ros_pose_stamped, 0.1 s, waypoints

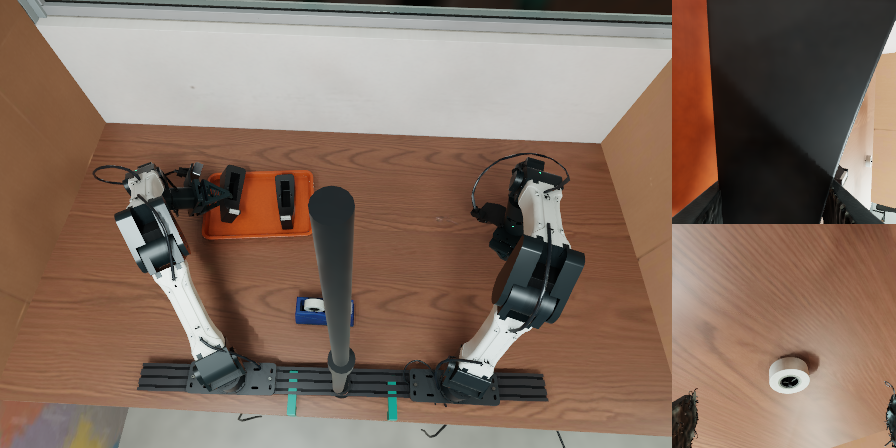R 323 -407 139, -7 -23 -97, 80 -60 8, 85. L 463 345 82, 36 -80 -48, 0 -51 86, 41. Camera -107 17 1025, 47 1 -88, 4 -100 1
right_pose: {position: {x: 0.3235, y: -0.4072, z: 0.1386}, orientation: {x: 0.889, y: 0.441, z: -0.086, w: 0.089}}
right_gripper: {position: 0.0847}
left_pose: {position: {x: 0.4635, y: 0.3446, z: 0.0822}, orientation: {x: 0.854, y: 0.093, z: 0.159, w: 0.486}}
left_gripper: {position: 0.0415}

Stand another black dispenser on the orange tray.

right_pose: {position: {x: 0.2686, y: -0.4687, z: 0.0908}, orientation: {x: 0.825, y: 0.514, z: -0.197, w: 0.128}}
right_gripper: {position: 0.0850}
left_pose: {position: {x: 0.4632, y: 0.3444, z: 0.0854}, orientation: {x: 0.855, y: 0.089, z: 0.159, w: 0.485}}
left_gripper: {position: 0.0000}
